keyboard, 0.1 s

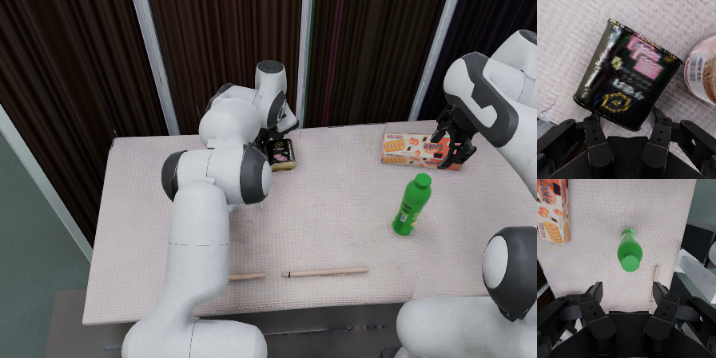R 403 885 712, -26 97 -2, 7 0 -100, 66. L 10 1200 986, 1 100 -1, -81 0 -59, 55. Camera 1229, 0 81 58, 100 0 0

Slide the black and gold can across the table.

L> d7 s8 e4 x1
